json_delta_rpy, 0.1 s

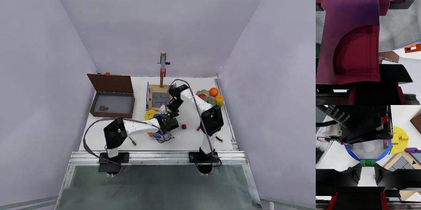R 258 -68 131, -39 48 -78, 77 64 0, 44. L 240 38 118, 55 15 -82, -61 75 -26, 19. Camera -132 25 973, 50 -2 -87, -1 -100 2

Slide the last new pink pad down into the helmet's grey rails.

{"right": {"grip": 0.00}, "left": {"position": {"x": -2.1, "y": -0.1, "z": 1.7}, "rotation": {"roll": 0.5, "pitch": -1.0, "yaw": 0.5}, "grip": 0.36}}
